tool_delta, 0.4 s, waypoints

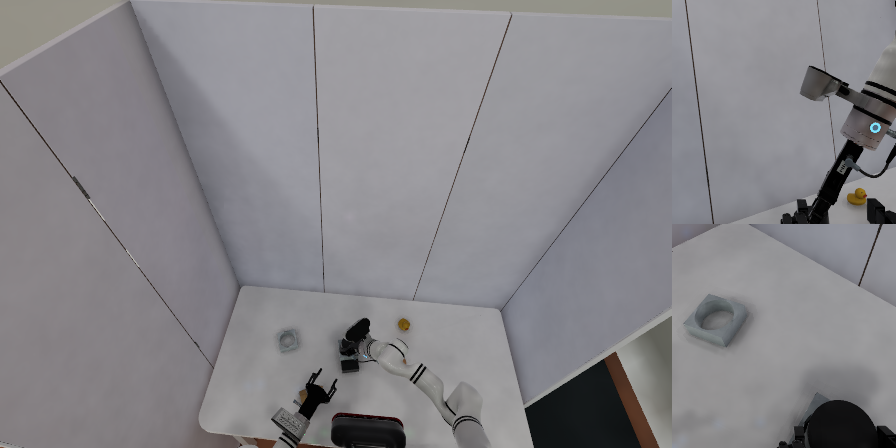R 59 1252 517, -35 83 43, 78 0 63, 62. L -24 1169 372, 52 3 86, 85 10 -52, 53. Camera 1353, 0 74 67, 100 -1 0

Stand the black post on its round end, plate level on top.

R502501507500501500460 L500500500499500500499
